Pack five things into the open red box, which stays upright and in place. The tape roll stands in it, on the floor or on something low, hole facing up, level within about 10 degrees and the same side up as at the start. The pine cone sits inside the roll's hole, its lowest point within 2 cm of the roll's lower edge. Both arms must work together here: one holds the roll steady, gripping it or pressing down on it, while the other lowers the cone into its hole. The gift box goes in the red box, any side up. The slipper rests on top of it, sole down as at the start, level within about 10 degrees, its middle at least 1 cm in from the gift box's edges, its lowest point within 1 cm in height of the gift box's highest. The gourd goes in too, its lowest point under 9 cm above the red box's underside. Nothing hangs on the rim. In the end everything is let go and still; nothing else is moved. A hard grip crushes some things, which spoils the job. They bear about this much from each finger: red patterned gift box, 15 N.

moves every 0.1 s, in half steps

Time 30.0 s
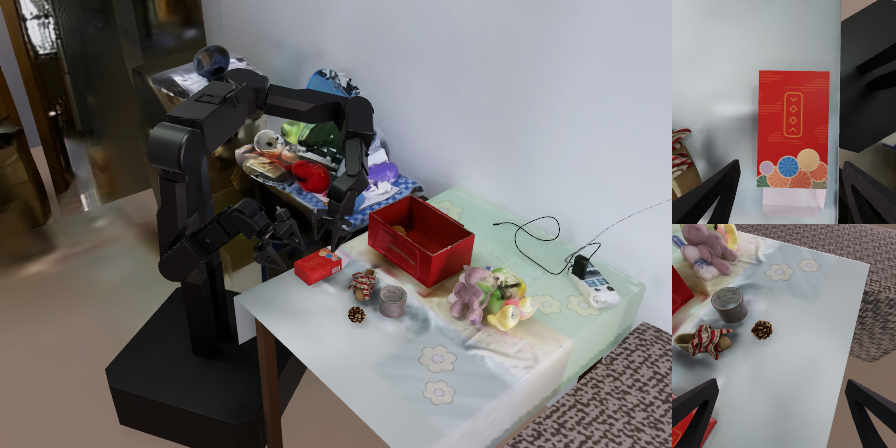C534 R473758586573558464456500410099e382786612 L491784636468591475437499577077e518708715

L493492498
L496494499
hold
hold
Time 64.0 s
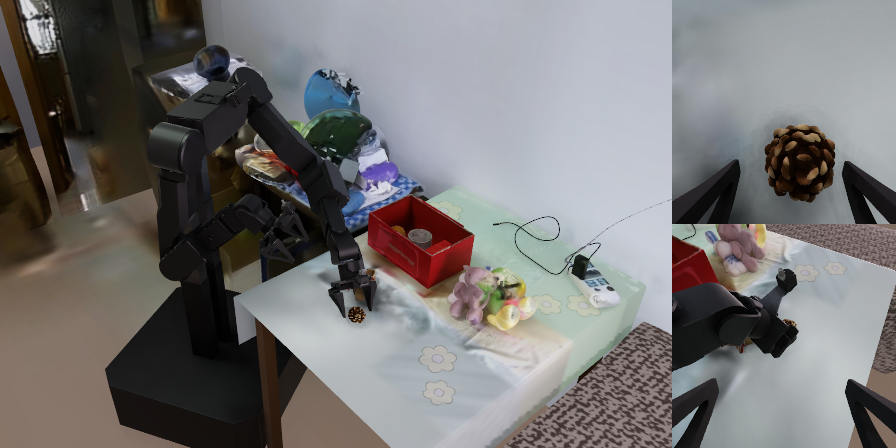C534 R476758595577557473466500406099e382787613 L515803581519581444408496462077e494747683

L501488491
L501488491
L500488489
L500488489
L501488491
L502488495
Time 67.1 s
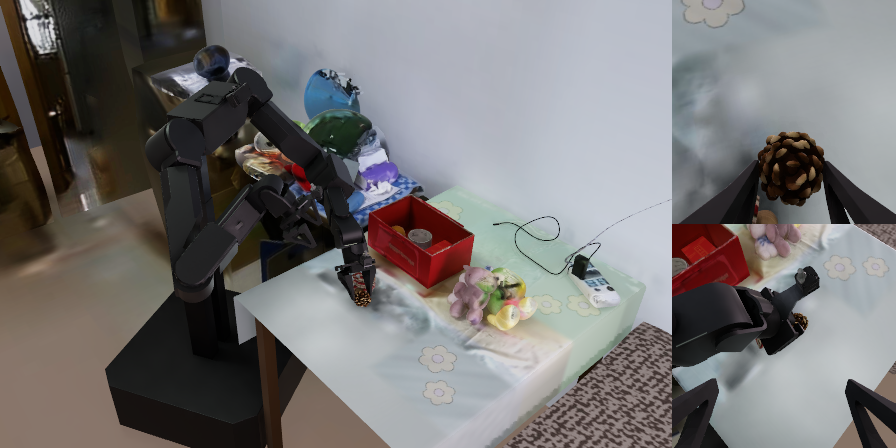C534 R489744594565575491488498401099e416736546 L519791587520578441407496463047e500745692

R572464470482492521500 L538446557490500495500
R570488511494486519500 L533446556492502496500
R574488522495486517500 L534448560493502498500
R578480521497486514500 L540448562494500496500
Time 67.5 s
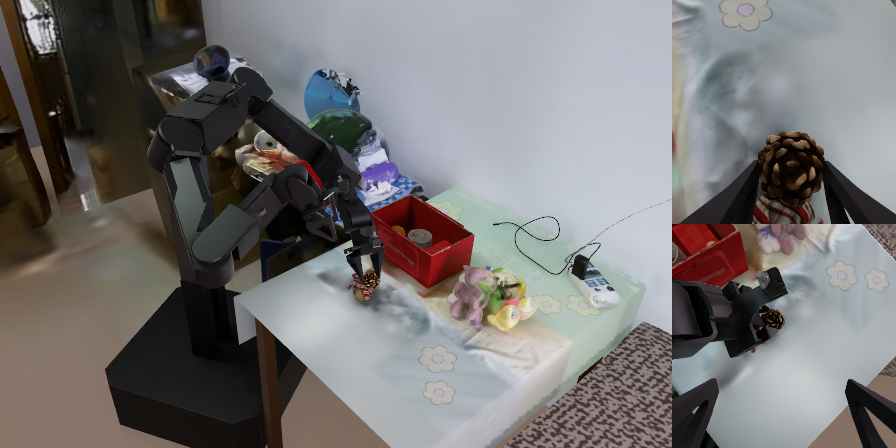C534 R501741595555583492500491400099e428720544 L525784598521576438407496463047e504744704

R557484509496492506500 L528460543496500495500
R554494514498494507500e550458514 L525462540
R561500527495488510500e561448521 L524458549495502498500
R579484529490486508500 L536450564495500498500
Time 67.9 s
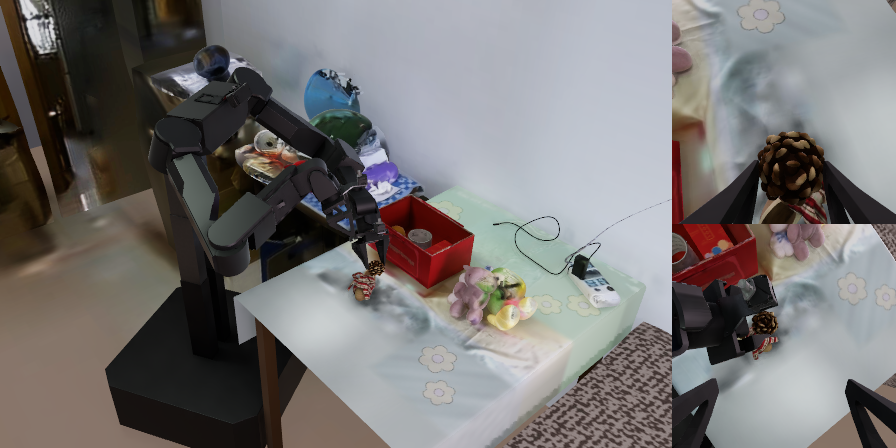C534 R512740600550586494510488401099e438712547 L529780606520575437407495464047e506742713

R557490522496492506500 L537464555
R550504520496494508500 L532464548
R556504526495490508500e551452528 L524460549
R573500537494488506500e566440540 L532452559494502496500e501490561
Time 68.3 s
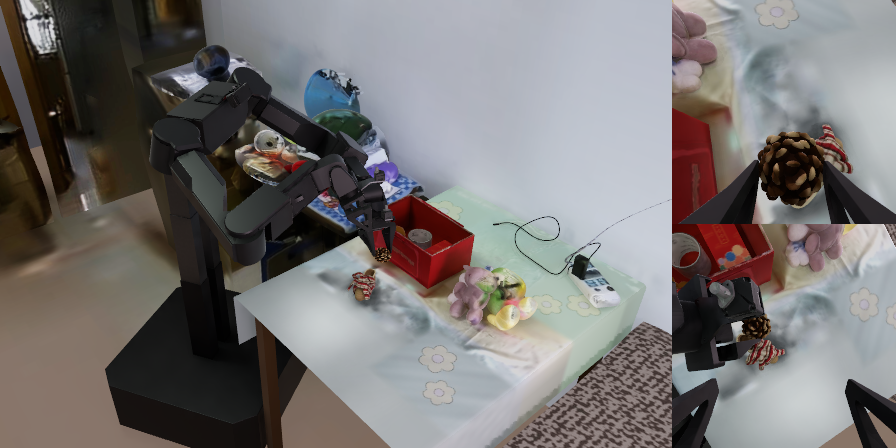C534 R522741606546589496519486403099e447707552 L534775616520574436407495465047e507740722

R555488523490492502500 L539462554496498495500e499492551
R552500520495494504500 L532470552
R556512531495490508500 L519474553
R570508541494490506500e558456554 L526468565
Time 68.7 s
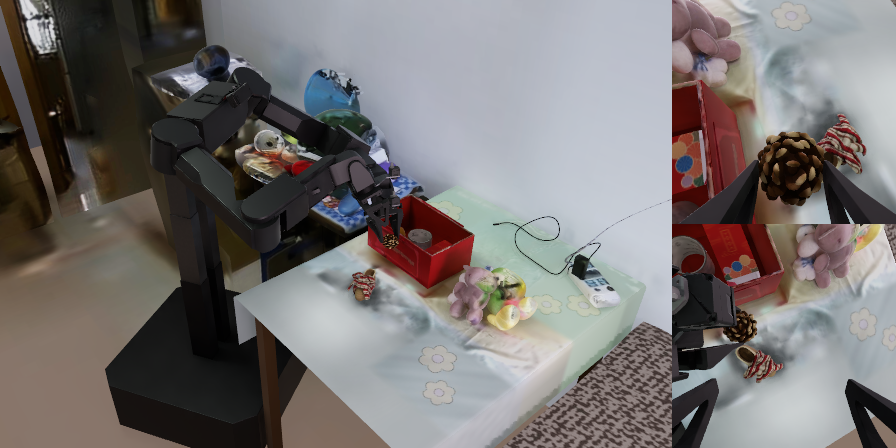C534 R531742612543590496527483405099e455702558 L540771625520574435407495465047e507738731

R550498533496492501500e542448538 L531474555
R550496516491494499500 L526472544501496496500
R557510522494490502500 L519468536499498496500
R567520539495488504500 L521464541497498497500
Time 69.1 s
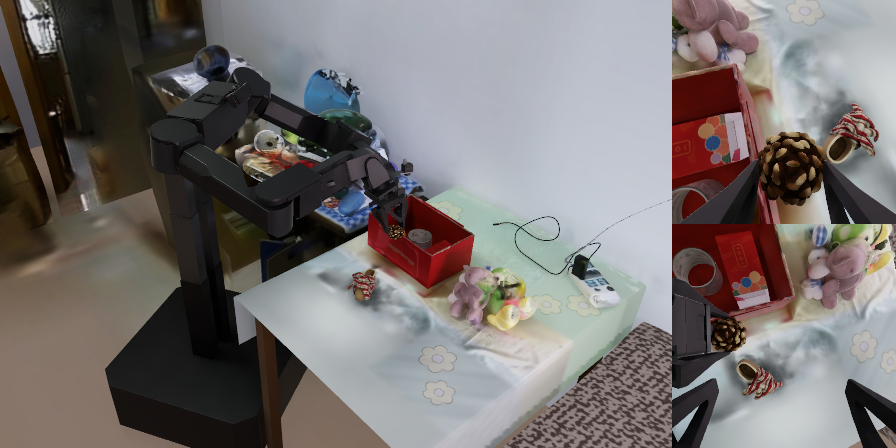C534 R541743618543590496536479409099e463696566 L544768633522574436407495463047e507736737

R545508535497492503500e536478546 L523472541499494496500
R545508524496494501500e532476546 L527474545501494496500
R557506522492490496500 L522470548499496496500
R568514535493490498500 L533464562499492496500e489490546
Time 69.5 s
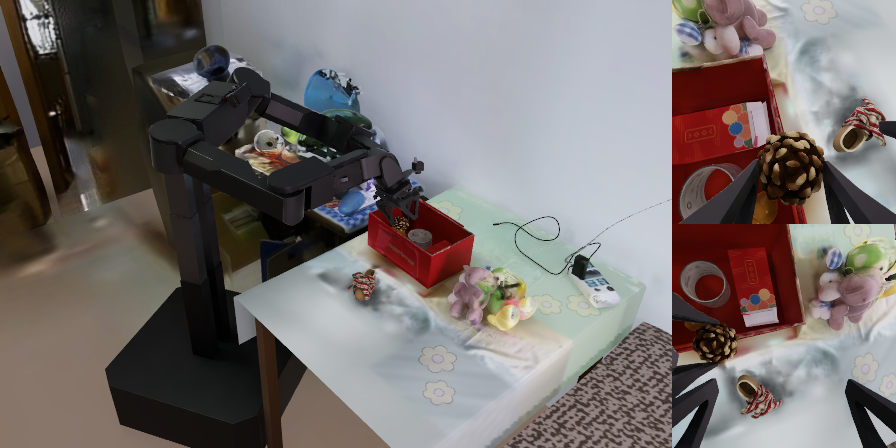C534 R550746624543590498544477413099e469694575 L549765642525574437409496459047e507734743

R544512533496492501500 L529470549501494496500e490494536
R544514527496494499500 L523478547499494496500
R553520523495490498500 L522486556501494497500
R562528531493488498500 L534486577504490499500
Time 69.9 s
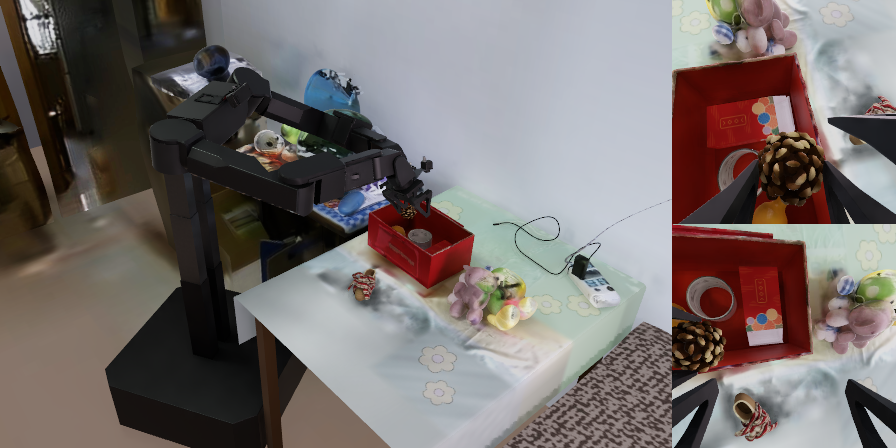C534 R559750631544590500552474419099e475694585 L554761651529574439411498455047e505732749

R542518527495492498500 L526490561502492499500
R540526522499500496500 L526500554502490499500
R546538522502500493500 L529508557504488501500
R553554530502500495500 L538514576505484502500
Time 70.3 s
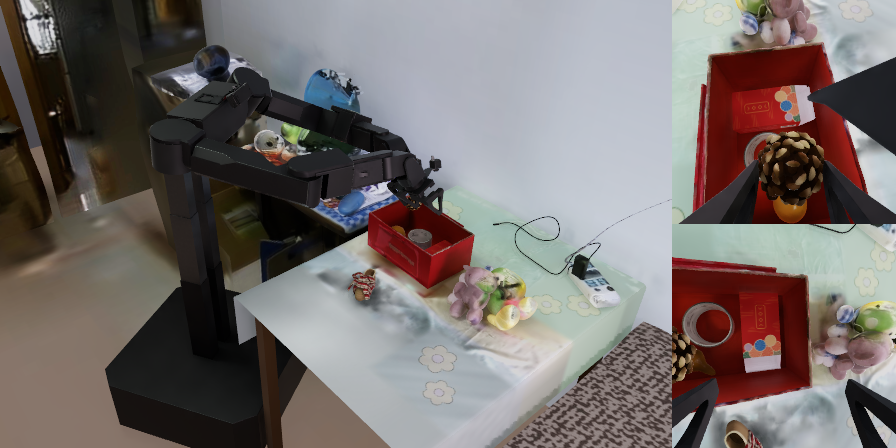C534 R568753637548588502554472421099e479696595 L559760660533574442413499450047e504730755

R528544530 L532514565505486502500
R526546520503504497500 L521536539505490502500
R535554513509504490500 L510556516506492504500
R536576512510506492500 L509574518509490507500
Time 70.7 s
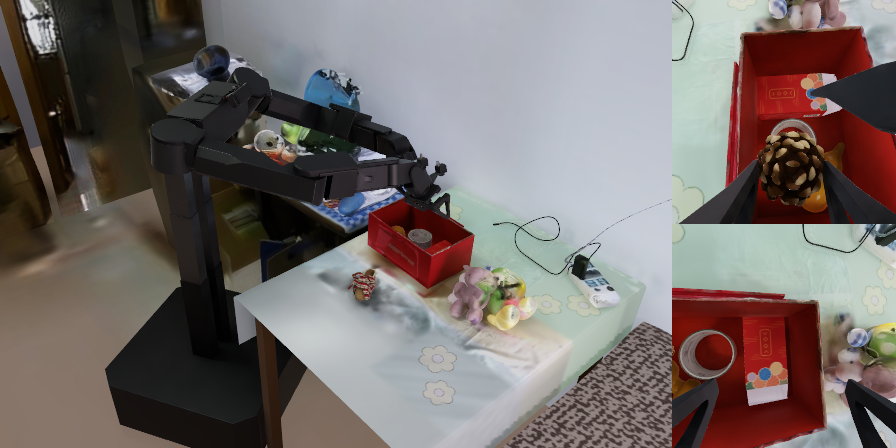C534 R575761642554584507553473420099e482701604 L564765667536576446417500444047e503730757

R517558517506502498500 L500556506506494506500e493528488
R505550509503502497500 L496546495e495528485
R505546496505502492500 L498540490
R499556492505504496500 L502540495
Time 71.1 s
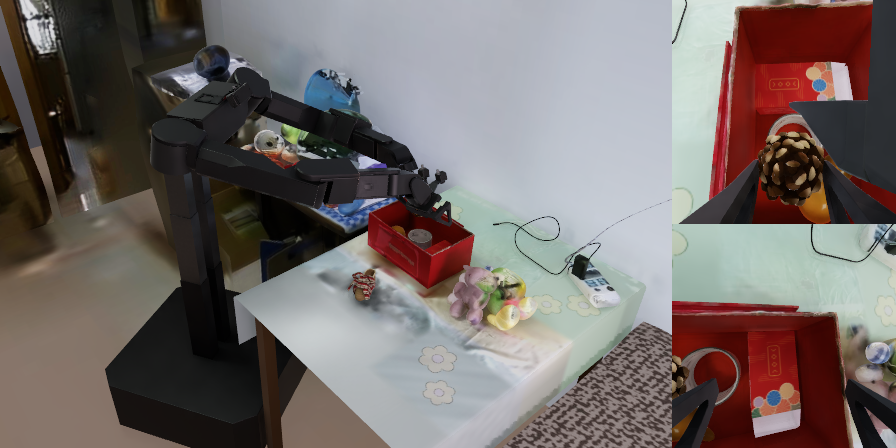C534 R577769646558581512552475419099e482707608 L565772666537577448418500442047e502734755

R495560491504502499500 L499540498
R500536487e496530499 L496530501
R500524487e496522501 L494522500
R498522494504504501500 L494516500
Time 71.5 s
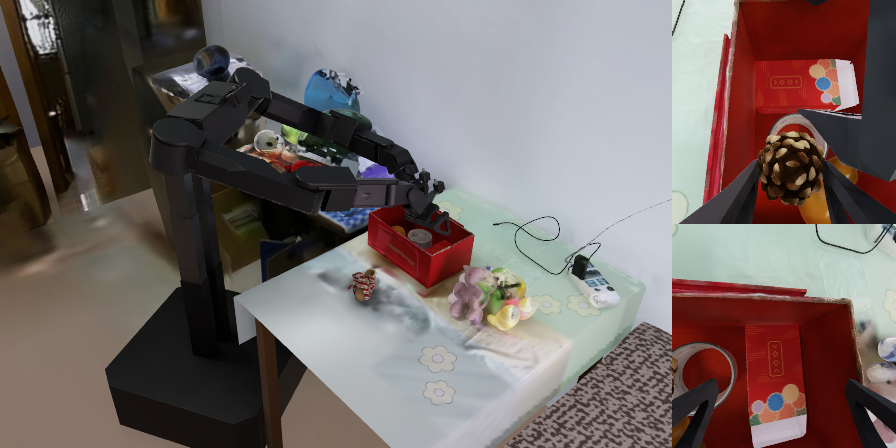C534 R577776645559580512552473419099e482711608 L566775666537577448419500442047e502735754

R498524494 L494514500
R497526492 L494514500
R498526490 L494514500
R497524492 L496512499
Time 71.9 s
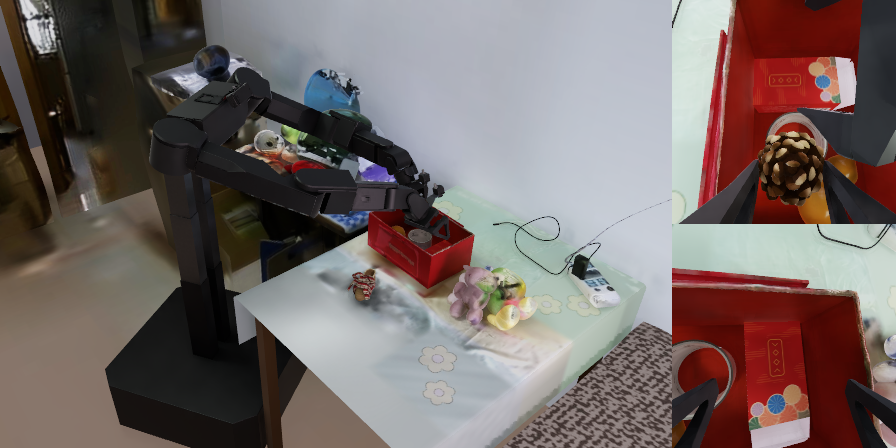C534 R577779644559580512551474418099e481713608 L565776666536578449419500442047e502735754

R496526495 L498506501
R497520497
R497516497
R498510501
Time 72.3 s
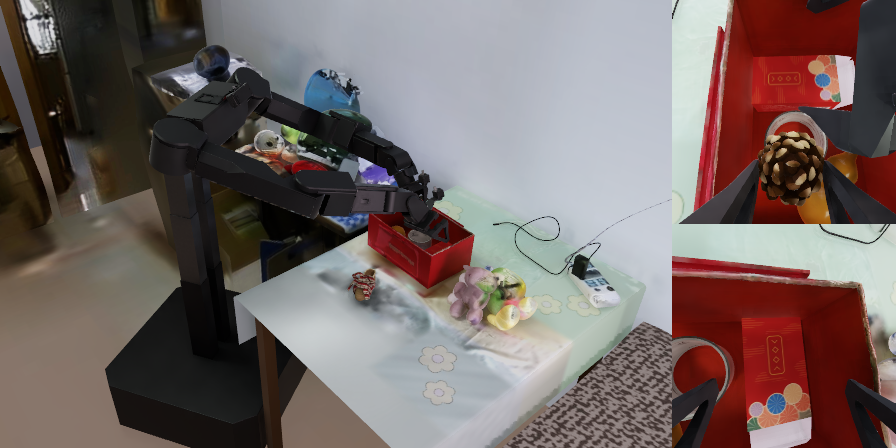C534 R576780643559580512551475418099e481714608 L565776666536578449419500442047e502735754

R498510501
R498508501
R498510501
R499508503
R499504504
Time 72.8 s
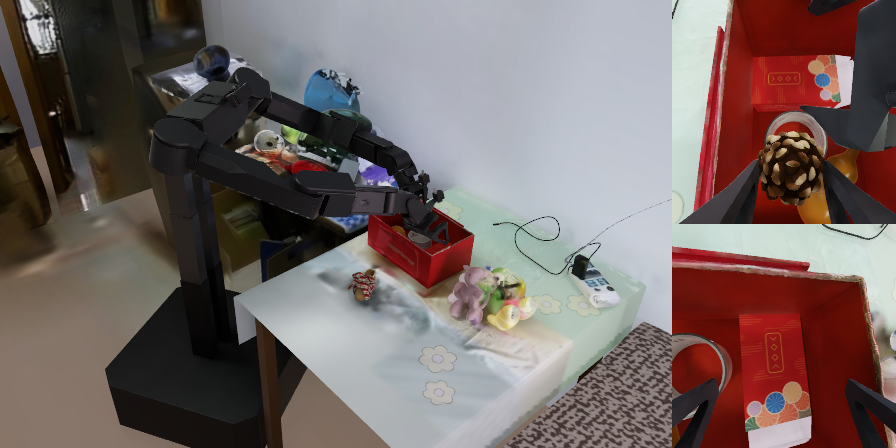C534 R576782642559580511551474418099e481715609 L565776666536578449419500442047e502735754

R500500506
R499498504
hold
hold
R499508496
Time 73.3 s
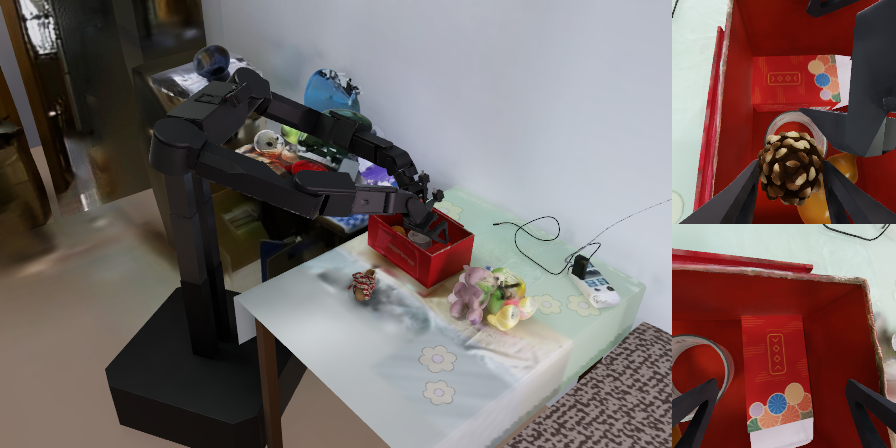C534 R576782643559580511551474418099e481715609 L565776666536578449419500442047e502735754

R497514492501500502500
R496518489
R500516487
R499514492
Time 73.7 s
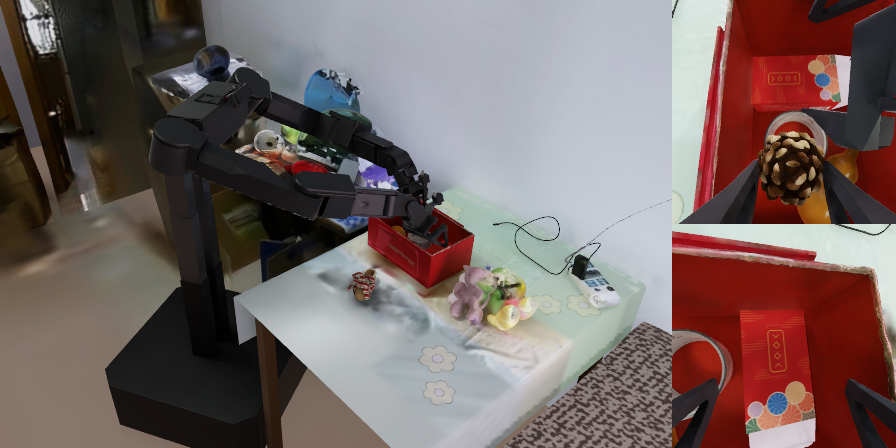C534 R576784642558580512551475418099e481716609 L565776666536578449419500442047e502735754

R500516494
R498518494
R498514494
R498508494
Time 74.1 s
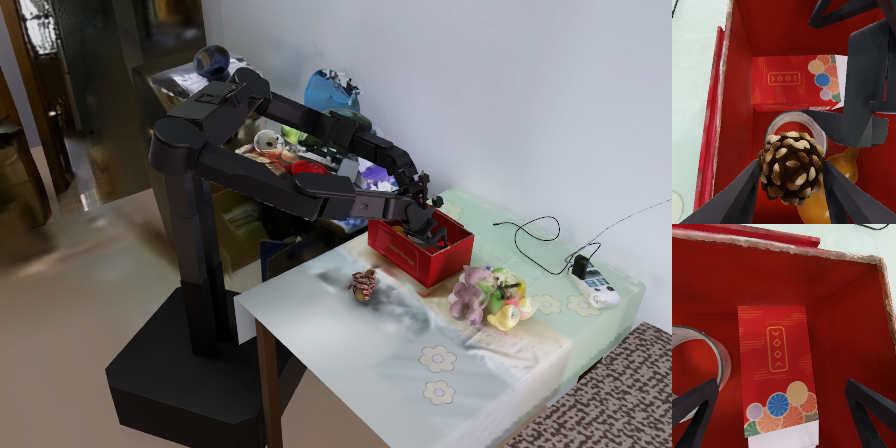C534 R576786641558580512551476417099e481717610 L565776666536578449419500442047e502735754

R501504496
R501504496
R501504496
R499502498
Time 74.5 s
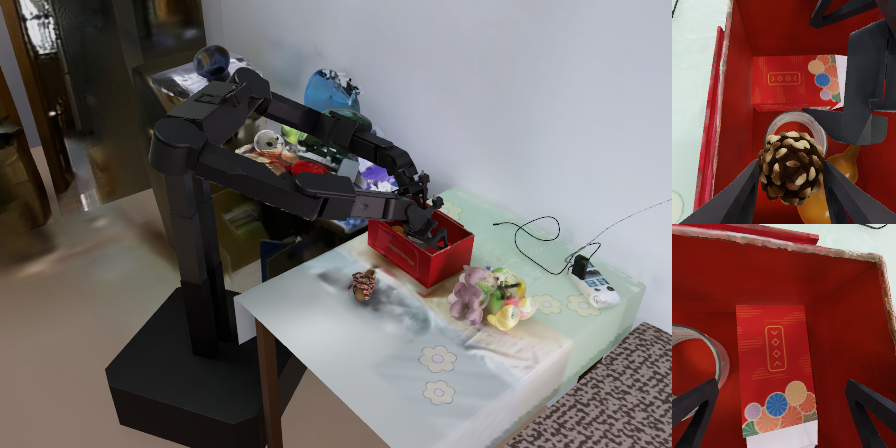C534 R576786641558580512551475417099e481717610 L565776666536578449419500442047e502735754

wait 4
R500504500
R501506502
R500510500
R499510498
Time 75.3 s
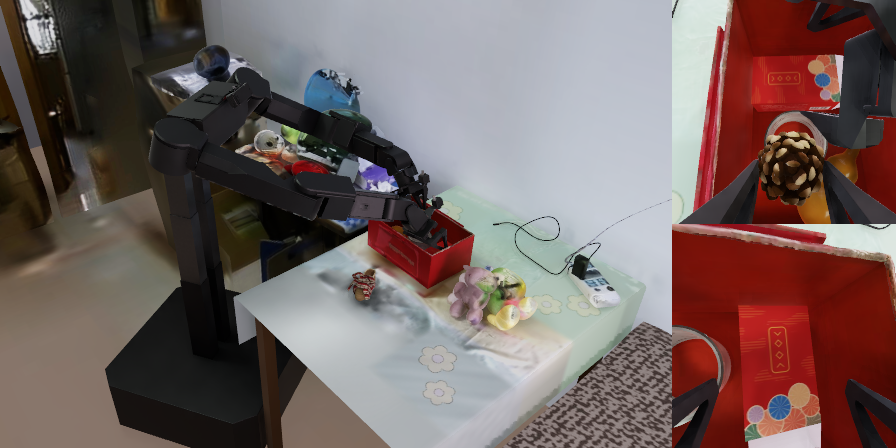C534 R576787642558580512551475418099e481717611 L565776666536578449419500442047e502735754

R500510494
R502506493
R500506494
R501506496
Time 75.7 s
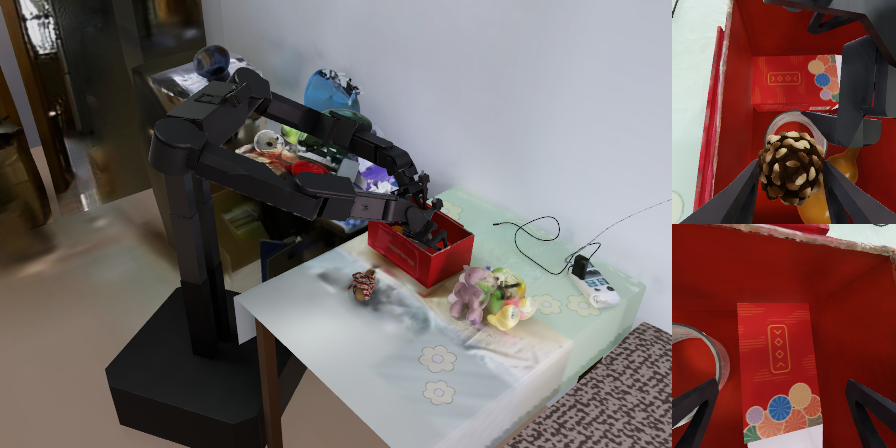C534 R576788641558580512551475418099e481718612 L565776666536578449419500442047e502735754

R499508498
R499508496
R497508497
R497508497
R497508499
R497508497
R497506497
R497506497
R497506499
R497506499
R497506499
R497504497
R497504499
R497504499
R497504497
R497504499 L499510496
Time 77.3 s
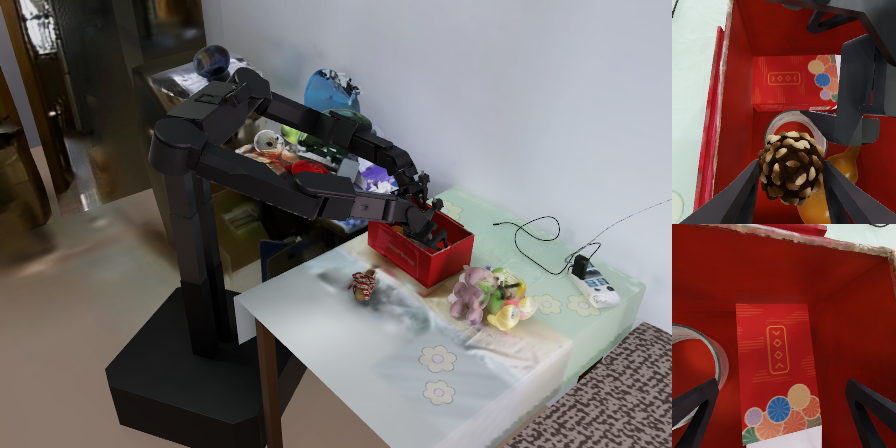C534 R576788641559580512551475418099e481718612 L565776666536578449419500442047e502735754

R497504499 L497520491501498502500
R497504497 L498530488
R497502499 L496532482
R497504497 L497532486
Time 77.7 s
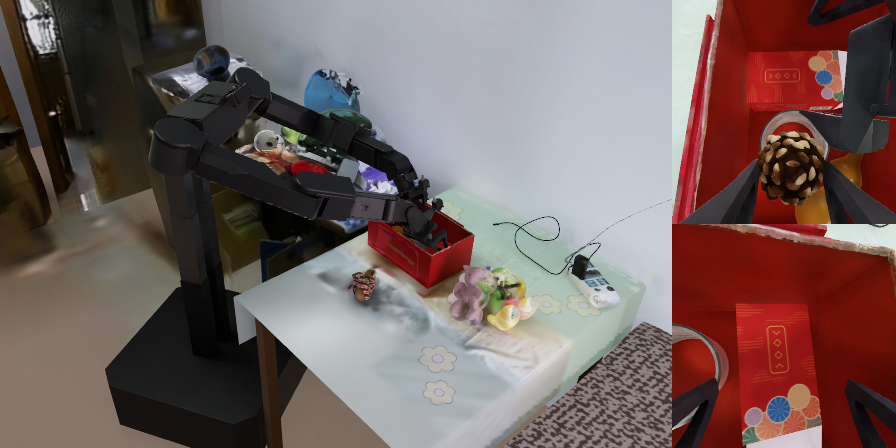C534 R576788641559580512551475418099e481718612 L565780665536578449419500442047e502737752

R499502496 L500532489
R499502496 L501530491
R497502497 L500530487501498502500
L500528489
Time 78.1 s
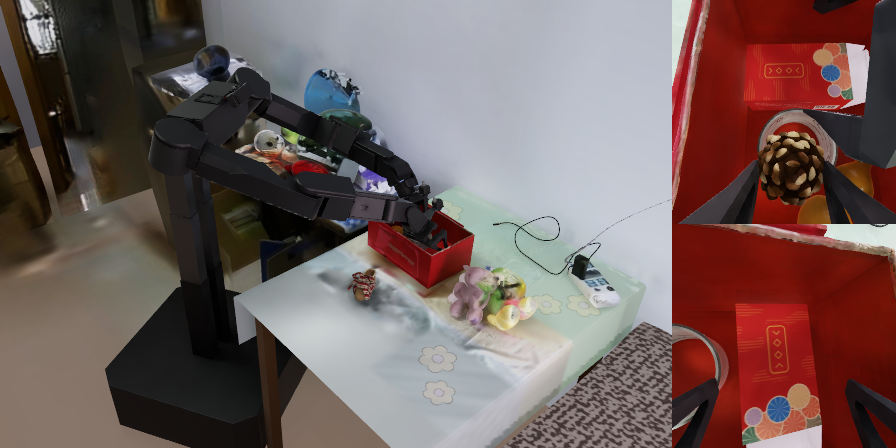C534 R576788641559580512551475418099e481718612 L566785664537578450419500441047e502738750

L498528488
L501526491
L501524491
L500524489
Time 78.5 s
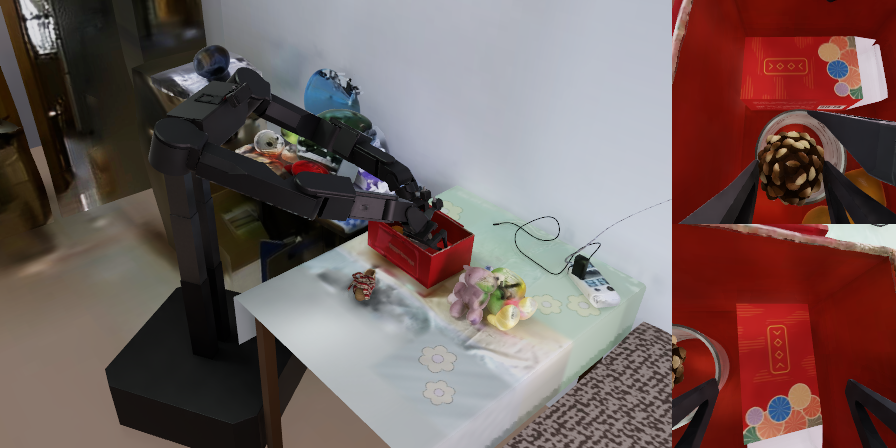C534 R576788642558580512551475418099e481718612 L567789663537578450420500440047e502740749

L498522490
R499504498 L497518492
R501506496 L498516494
R500506494 L499516492
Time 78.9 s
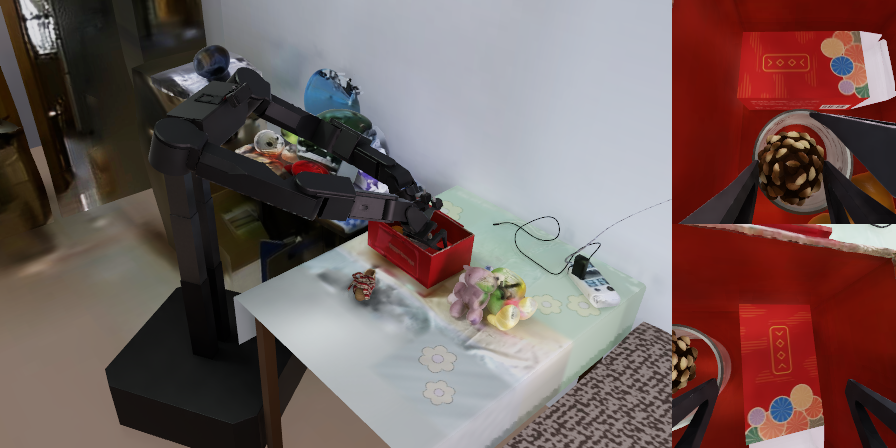C534 R576788642558580512551475418099e481718612 L567791663537578450420500440047e502740747

R499506498 L497514491
R501508496 L497518492
R501508496 L498520494
R500510494 L499520496
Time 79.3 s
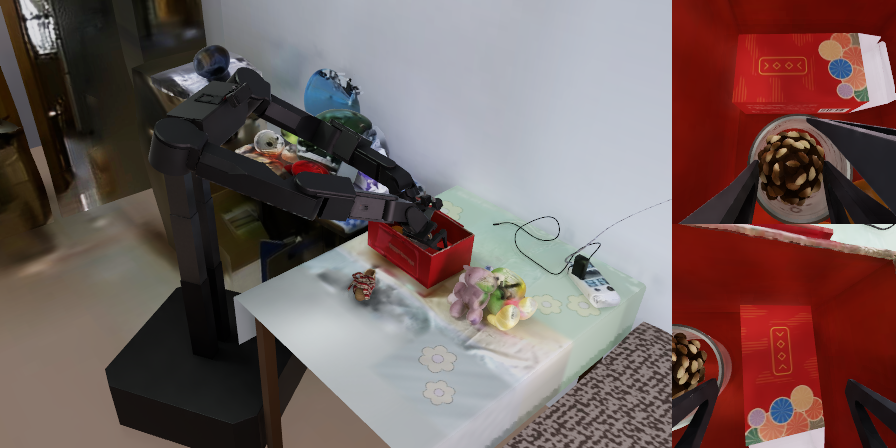C534 R576789642559580513552476418099e481718612 L567792661537577449420500441047e502741746

R498510494 L498518501
R498506494 L497516503
R498504494 L497514503
R499502496 L497514503
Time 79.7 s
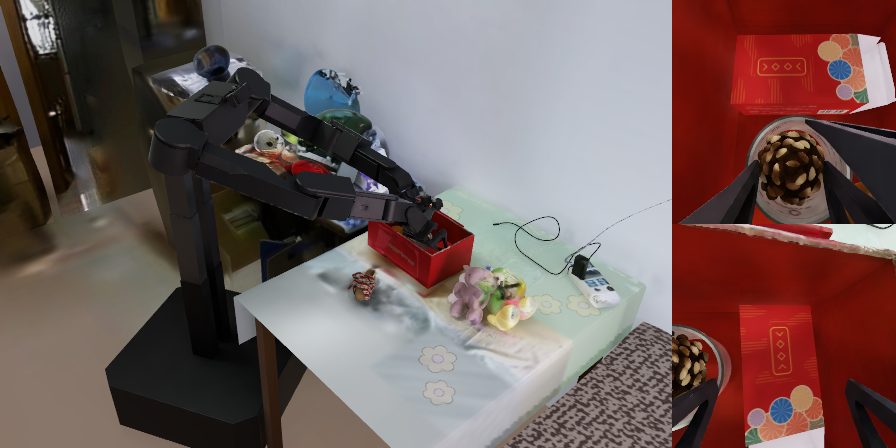C534 R576789642558580513552475418099e481718613 L567793661537577449420499441047e502741746

R497498499 L497514503
R497496499 L497514503
R499496498e500502506 L498512505
R501498496e500502506 L498510505
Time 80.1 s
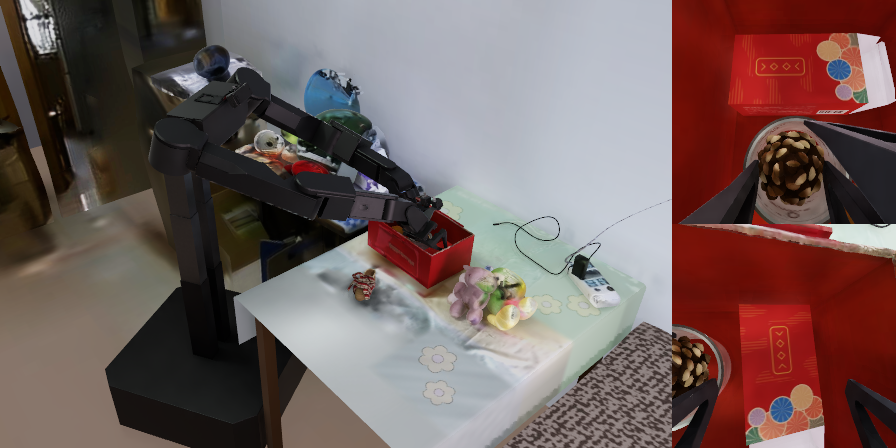C534 R576788642558580512551475418099e481718612 L567793661537577449419499441047e502741746

R500496494e500502506 L498510505
R501496496e500502506 L498510505
R500494494 L499502503503500503514
R502494493 L498494501505500502508
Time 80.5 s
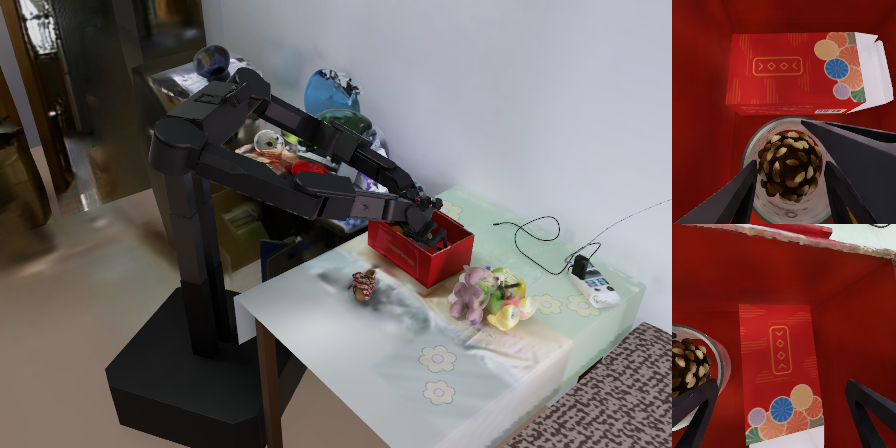C534 R576788642559580512551475418099e481718612 L567793660536578449419499441053e502741746

R502494493 L501494502
R502494493 L503494503
R502494493 L499486504
R502494493 L498476507
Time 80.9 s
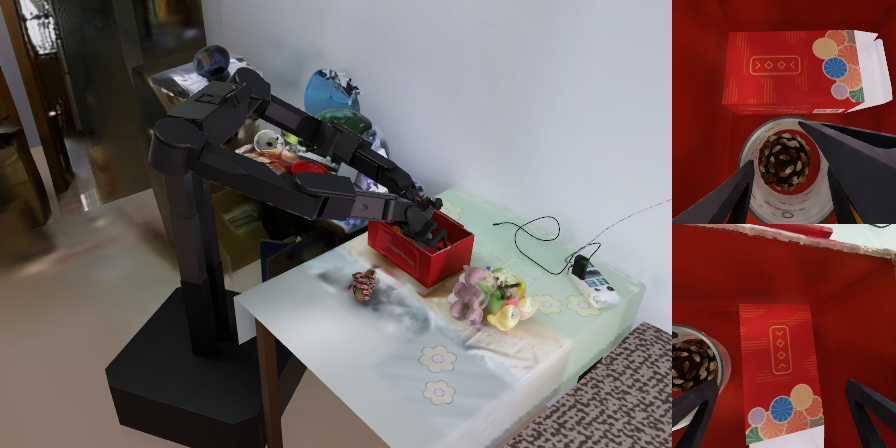C534 R576788642558580512551475418099e481717612 L566793660536579450419499441055e502741745

R502494493 L492460507
R502494493 L493444511
R502496495 L495424515497502497500
R502498499 L495408510494504494500
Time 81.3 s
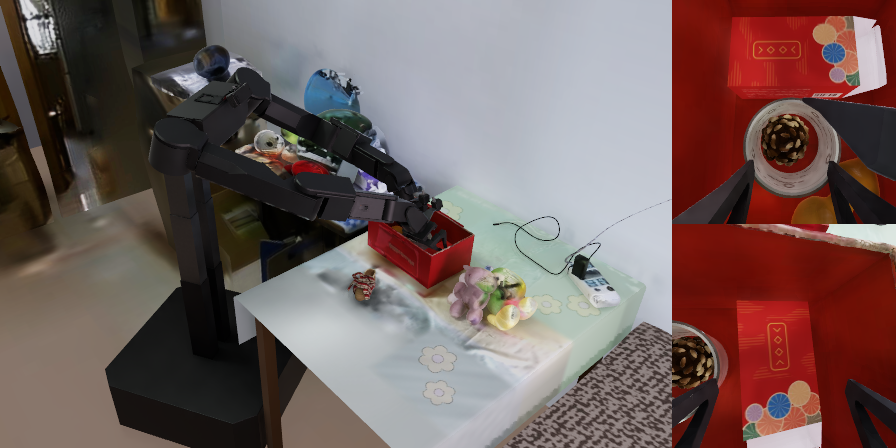C534 R575788641558581512551475418099e481717611 L564791664533582454420499440055e502740748

L502382499490504491500
R502500506 L506368494491502493500
R502500506 L512348485491504488500
R501500504 L514340484491504486500
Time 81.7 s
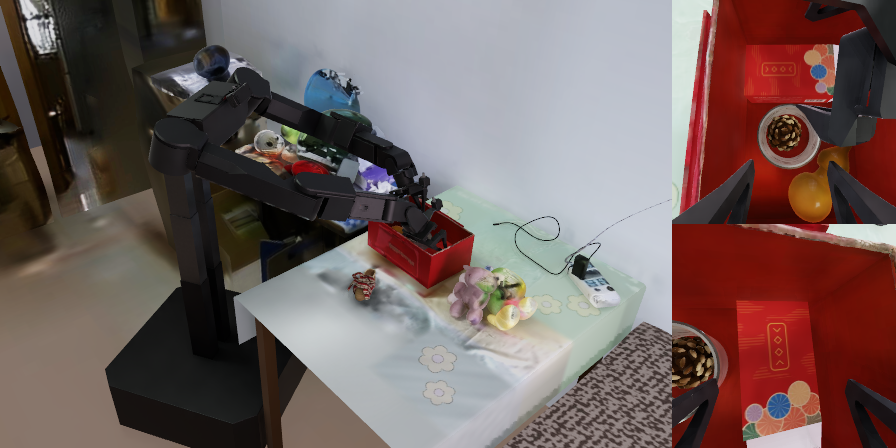C534 R575788641558581512551475418099e481717611 L563774665532583454420498441055e503735752

R501502502 L509384490492504490500e507478508
R501502502 L508428493492504490500e501492504
R501504502 L503458490493502492500
L497470492494502496500
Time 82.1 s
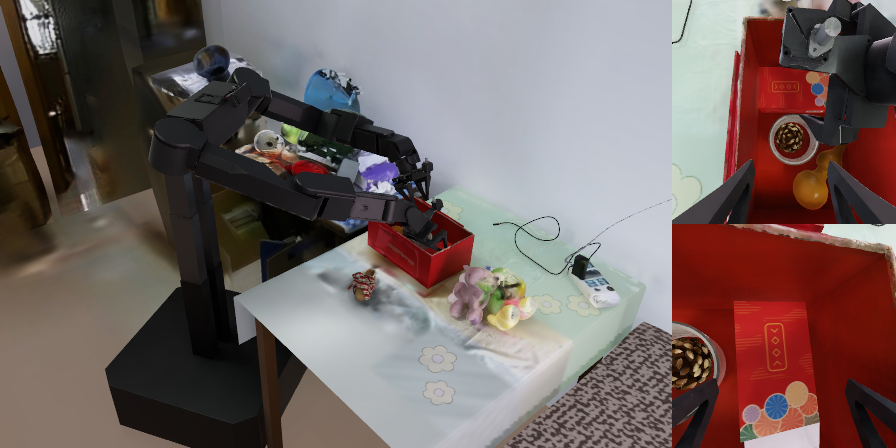C534 R576788641559580511551475418099e481717612 L565765666534581453420499440055e504733753

R499504503 L497470491496502495500
R499504503 L497472491496504495500
R499504503 L497476491496504495500
R499504503 L501482497
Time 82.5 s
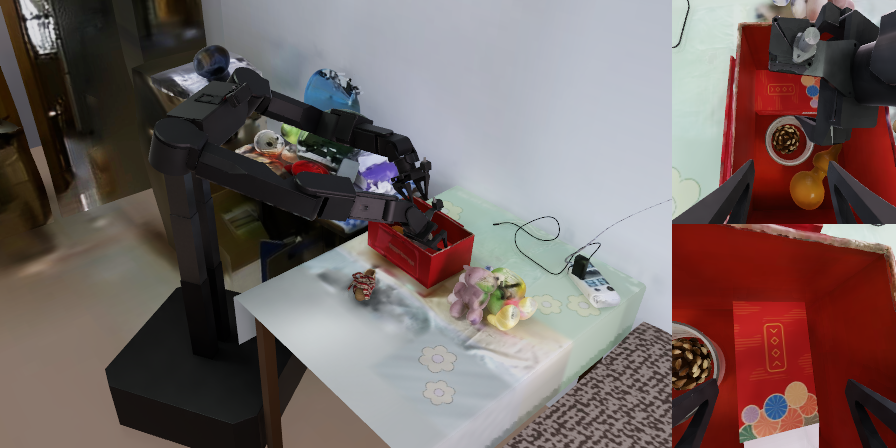C534 R576788641559580511551475418099e481717612 L564764664534580451419499441055e504733753

R499502503 L501488496
R499502504 L502492499
R499502504 L502494499
R499502503 L502494499
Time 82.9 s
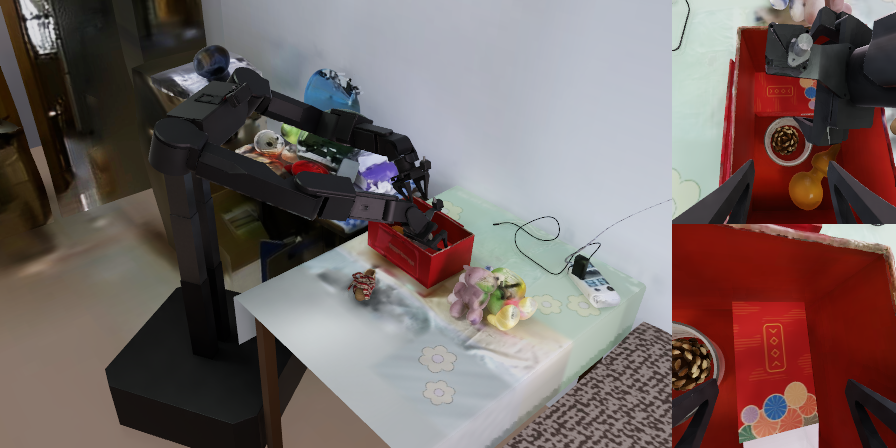C534 R576788640559580511551475418099e481717612 L564763664534580451419499442055e504733753

R498502505 L502496499
R498500505 L502496499
R498502505 L502496499
R498502505 L502496499
R498500505 L502496499
R498500505
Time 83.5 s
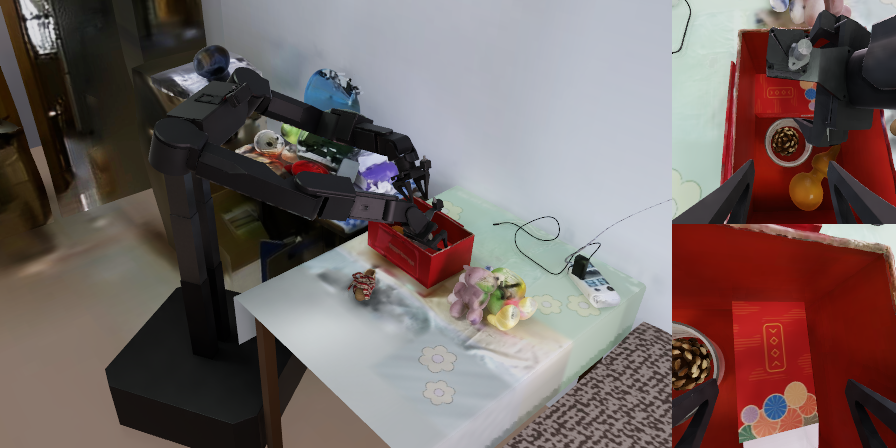C534 R576788640559580511551475418099e481717612 L564762664535580451419499442055e504732753

hold
hold
R493480498
R487460494
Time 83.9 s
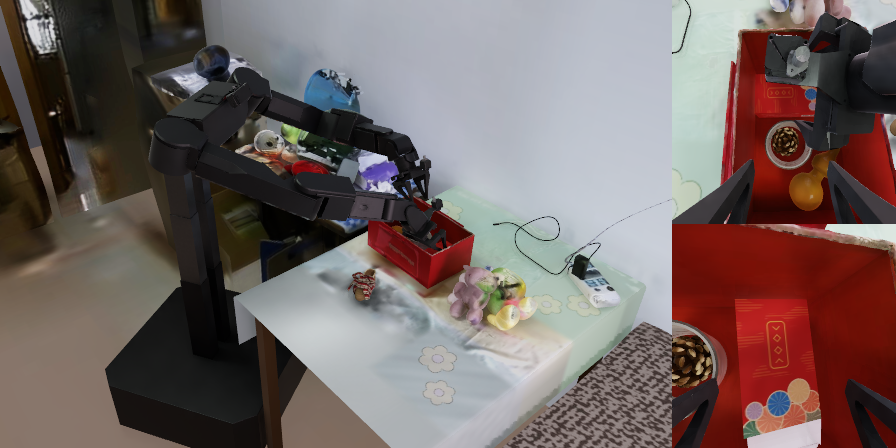C534 R575788641558581510550474417099e481717611 L564762664535580451419499442055e504732753

R484436491503496497500
R492412484506498494500
R488394485510496488500
R481390483514496484500
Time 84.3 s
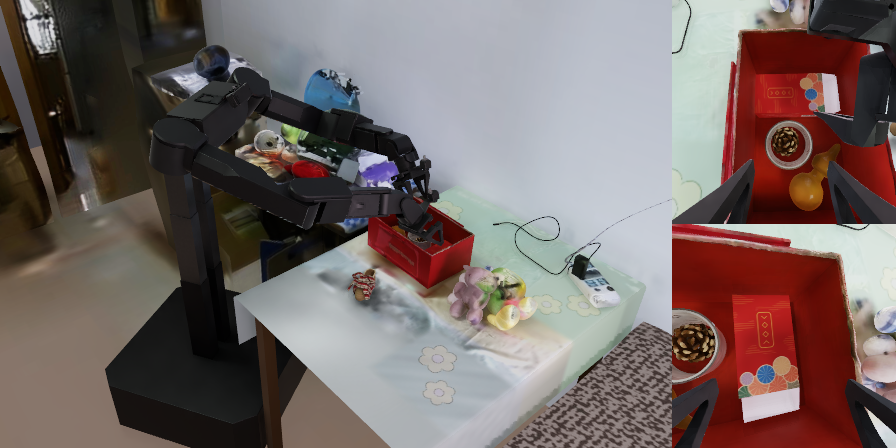C534 R571778636558580510550474417099e478713597 L564762664535580451419499442055e504732753

R469396460514500486500
R466398440513504489500e448488393
R466408423512512491500e445492401 L493490492500504500500
R469422414510518492500 L484478480500510500500
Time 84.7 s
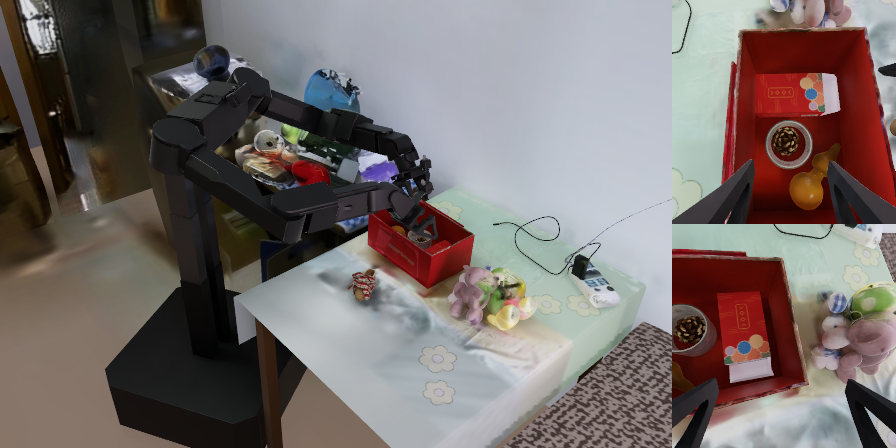C534 R563762621563577511542478412099e468711575 L564761664534580451418500442055e504732752

R465450409506518500500 L466480464506528504500
R466458402507520502500 L451492452513544506500
R473466395505520502500 L443512438518546508500
R475472390504520505500 L436530430521544511500
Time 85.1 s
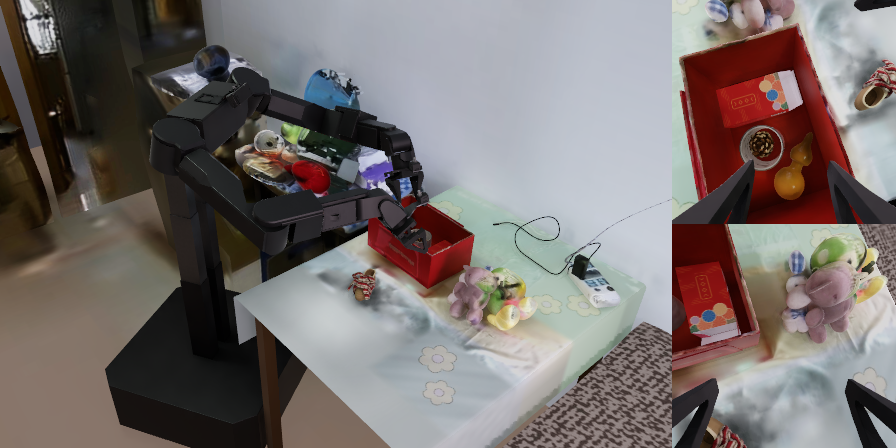C534 R556760601559580504530482406099e459709563 L553759654517585450405501469055e508728746

R478480387503522508500e456500456 L432542425524544508500
R481482383502522510500e461502463 L432544425524544506500
R485492388501516508500 L434548424525542504500
R482514385498510511500 L437554425525538504500e522474409
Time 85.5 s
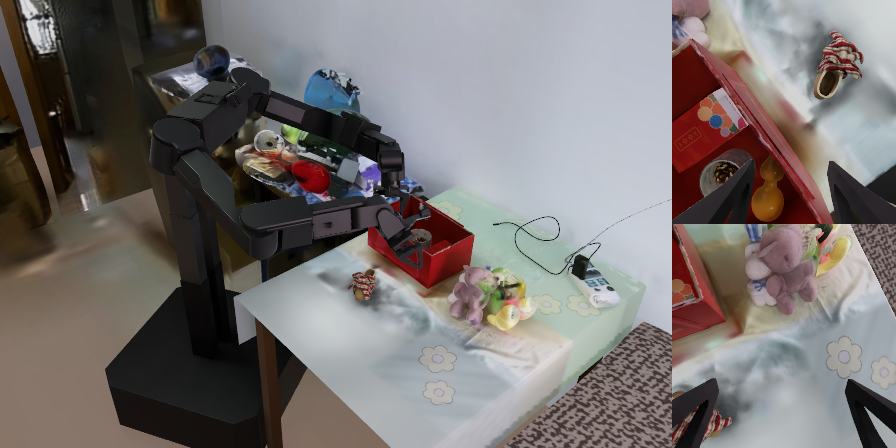C534 R552758586554584500524484404099e453709557 L540765641502592461400501498055e512726733

R483510395495508515500 L441562426526538501500e519468400
R488502409495510517500 L448564432528538496500
R500488447496506508500 L460566436526532495500
R509478471 L464568441525530497500
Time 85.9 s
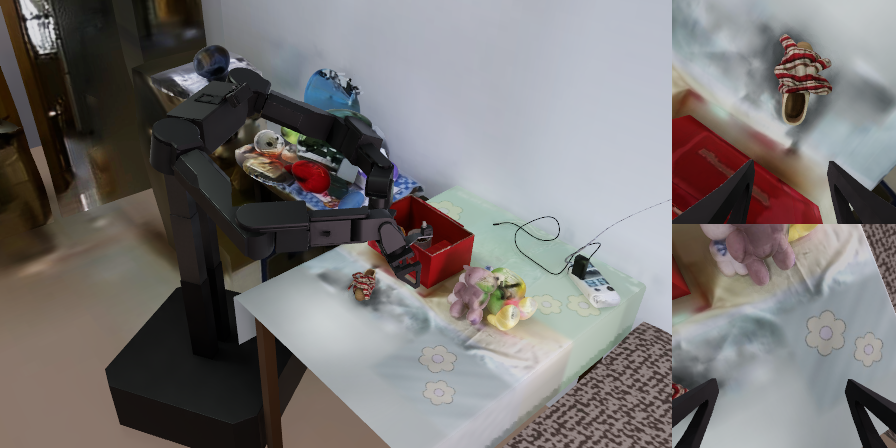C534 R548761571544590496523484404099e451707555 L527777625494597478404501530055e514722711

R507482489 L480560456520520497500e494478408
R505486490 L492550467516514496500e494474424
R505486490 L505530492513506495500
R505484492 L506516500506498498500
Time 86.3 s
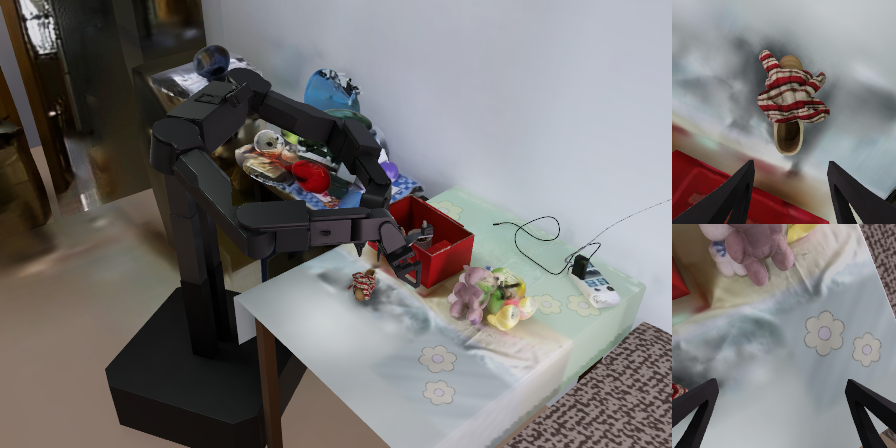C534 R548761570544590495523484404099e452707555 L524783619494599487408500539055e513719699

R505486492 L504510505
R504490494 L504510505
R501496497 L501508504
L504510505
